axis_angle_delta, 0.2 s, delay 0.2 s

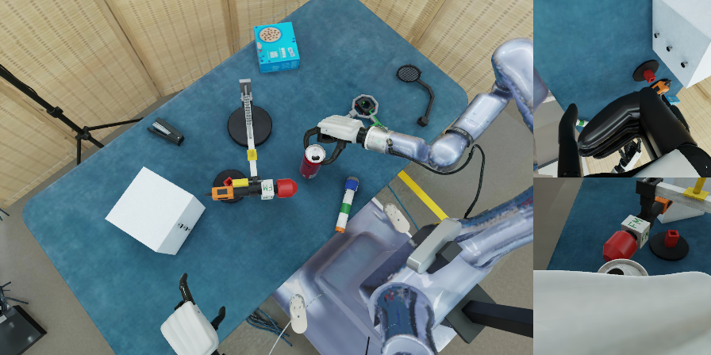R 384 -38 158, -3 85 -52, 100 3 0, 55, tips -27 87 123, -43 129 141, -30 76 72, -48 78 65, -63 79 55. L 293 403 201, 39 -59 -71, 90 10 42, 105, tips 16 66 138, 28 158 139, 28 79 84, 44 75 72, 59 76 62. Camera 242 261 920, 22 -19 -96, -65 -76 0

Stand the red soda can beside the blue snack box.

right position: 4.4 -2.4 0.5; rotation: -0.08 -0.03 -1.00 2.4; gripper: 0.7; thumb: 0.0 0.0 0.0
